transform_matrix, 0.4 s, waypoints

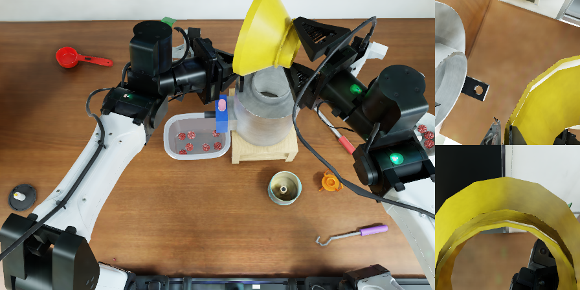R 382 -84 401, 79 61 -6, -6 -1 -100, 94. L 400 -7 328, 38 -89 -25, 38 -10 92, 7. Camera 30 33 898, 35 1 -94, 1 -100 -1
right matrix: 0.612 -0.064 0.788 0.382 -0.790 -0.010 0.613 -0.084 -0.031 -0.998 -0.057 0.401; gripper: 0.094
left matrix: 0.844 0.376 0.383 0.400 0.448 -0.100 -0.889 -0.007 -0.296 0.921 -0.253 0.328; gripper: 0.007

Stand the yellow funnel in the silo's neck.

right matrix: 0.616 -0.013 0.787 0.342 -0.786 -0.079 0.614 -0.113 0.054 -0.997 -0.059 0.403; gripper: 0.095
left matrix: 0.835 0.401 0.376 0.399 0.444 -0.088 -0.892 -0.006 -0.325 0.912 -0.251 0.329; gripper: 0.000
